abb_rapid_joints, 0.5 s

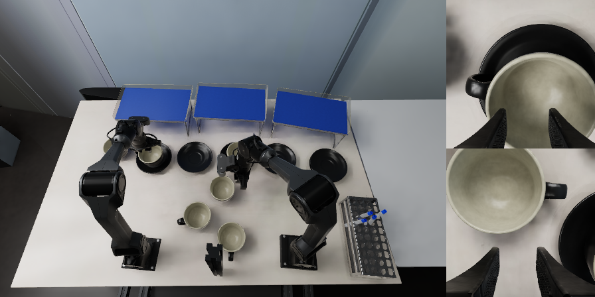R joints 42 101 -68 11 59 -67, 259 -73 109, -5 14 -99, 100 3 -5, 34. L joints 7 105 -74 -1 53 2, 384 310 101, 13 -1 -99, -3 -100 0, 33. Camera -129 -18 986, 50 0 -86, 0 -100 0
T_ROB_R: MoveAbsJ [41.5,100.6,-67.6,11.2,58.5,-67.2], vmax, fine, tool0;
T_ROB_R: g_MoveTo 33.9;
T_ROB_L: MoveAbsJ [7.1,104.5,-74.3,-1.1,53.1,1.8], vmax, fine, tool0;
T_ROB_L: g_MoveTo 32.8;

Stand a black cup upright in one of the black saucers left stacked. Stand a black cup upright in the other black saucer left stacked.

T_ROB_R: MoveAbsJ [54.1,90.2,-53.9,8.9,54.4,-55.0], vmax, fine, tool0;
T_ROB_R: g_MoveTo 34.2;
T_ROB_L: MoveAbsJ [18.9,105.7,-77.0,-6.7,55.7,23.3], vmax, fine, tool0;
T_ROB_L: g_MoveTo 33.7;
